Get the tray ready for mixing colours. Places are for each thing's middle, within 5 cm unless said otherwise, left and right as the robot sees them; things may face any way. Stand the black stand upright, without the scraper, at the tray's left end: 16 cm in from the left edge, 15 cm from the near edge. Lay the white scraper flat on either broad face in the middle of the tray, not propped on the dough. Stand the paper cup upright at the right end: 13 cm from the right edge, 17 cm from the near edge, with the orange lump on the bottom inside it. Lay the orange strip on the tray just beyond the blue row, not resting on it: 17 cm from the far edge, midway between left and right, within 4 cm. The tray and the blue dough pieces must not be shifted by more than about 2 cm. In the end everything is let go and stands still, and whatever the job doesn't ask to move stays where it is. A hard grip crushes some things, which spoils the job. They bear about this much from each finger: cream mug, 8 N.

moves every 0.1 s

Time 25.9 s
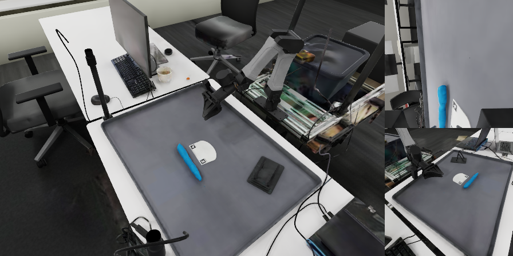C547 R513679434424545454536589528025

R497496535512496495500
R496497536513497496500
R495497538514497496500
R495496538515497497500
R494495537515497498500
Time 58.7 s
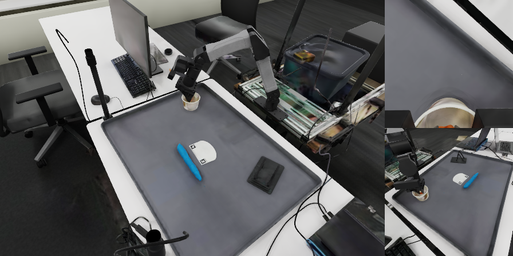C547 R495687473466593511524497597019

R504521503500499496514
R504521503500499495511
R505519502500499495507
R503513502499500497495
R502504500
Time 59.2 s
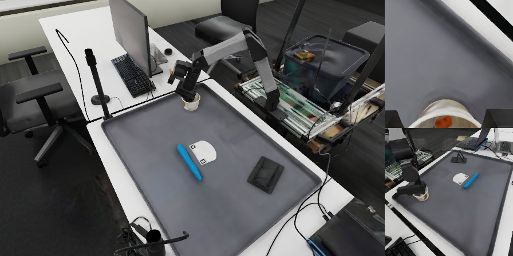C547 R497693474471595511524496597030

R499498499
R497496499
R498496499
R499496499
R499497500
R499496500
R499497500
R499497500
R499497500
R499497500
R499497500
R499497500
R499497500
R499497500
R499497500
R499497500
R499497500
R499497500
R499497500
R499497500
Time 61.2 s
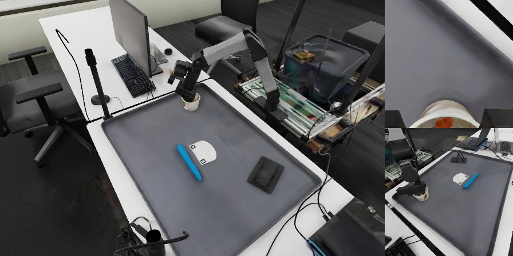C547 R497693474470595510524497597029

R500498500
hold
hold
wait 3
R501493500
R501484500
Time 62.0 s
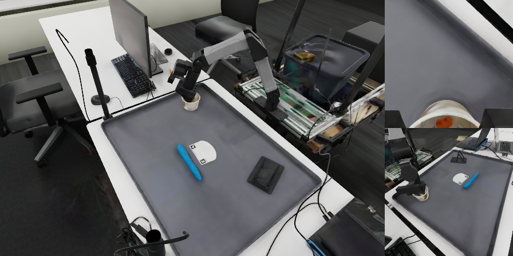C547 R496692474469595510524497597029

R501466500
R501451500
R501449510502504501500
R502455521504508502500
R503479534507514502500
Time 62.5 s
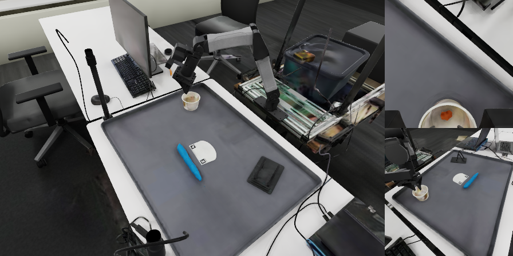C547 R492675475463592511525499597029

R502499545509519502500
R502510536507516500500
R498514537508517503513
R492513538509518506513
R491511531507514506507
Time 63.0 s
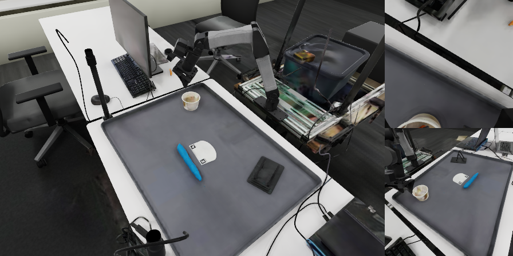C547 R492674489463589526543492590044

R488508537508516508500
R486508541509518509500
R489509534508515507500
R489511537508517508500
R488514540509518508500
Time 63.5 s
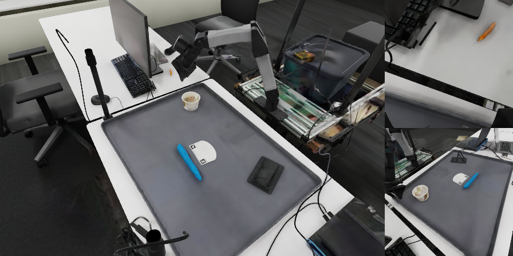C547 R488673503460581542561490578041

R491516533507515506500
R490517538508517506500
R489521541508519506500
R491524533507516504500
R491527537507517504500
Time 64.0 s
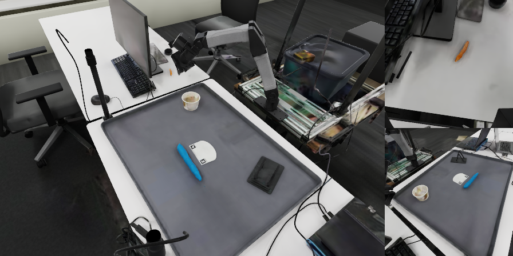C547 R485672515460573555575492565041

R490526540508518505500
R491523533507515504500
R489524537507517505500
R487522540508518506500
R486518535507516506500
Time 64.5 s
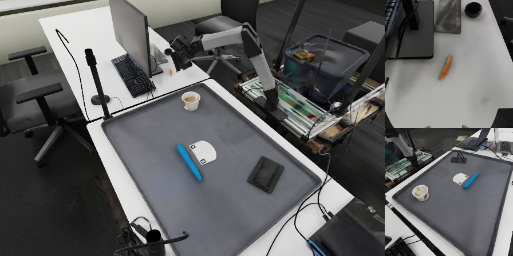C547 R482677529467565569587493549041

R484520533506514505500
R484521528505511504500
R483522525504509503500
R486524521503507502500
R489524518503507501500
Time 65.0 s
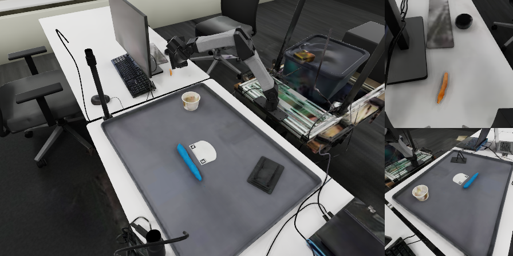C547 R477679538471559575592496539041

R493521513502505500500
R493521510502504499500
R493521509501503499500
R492522509501503498500
R493525509501503498500
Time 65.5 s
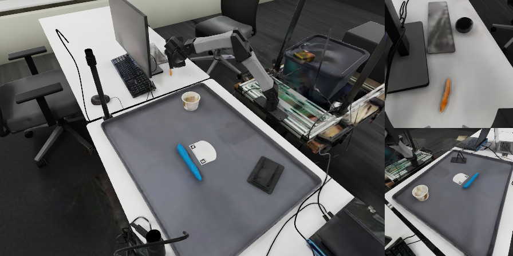C547 R474680540471557577593498537041

R495526508500503497500
R497526507500502496500
R499524506500502497500
R502523505500502496500
R503523504500502496500
